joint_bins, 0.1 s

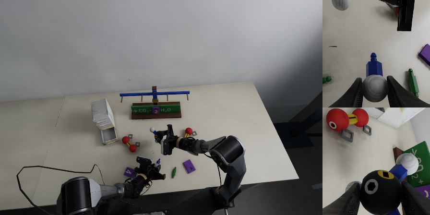R joints 30 106 -33 -30 -41 -38, 316 -28 99, 53 70 -47, 72 -9 69, 49. L joints -78 97 -26 -57 -28 1, 164 5 67, 56 -47 -68, -38 -88 29, 29. Camera -87 -25 983, 56 -3 -83, -9 -100 -3

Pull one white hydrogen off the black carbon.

128 128 128 128 128 128 12 124 131 129 123 126 138 0
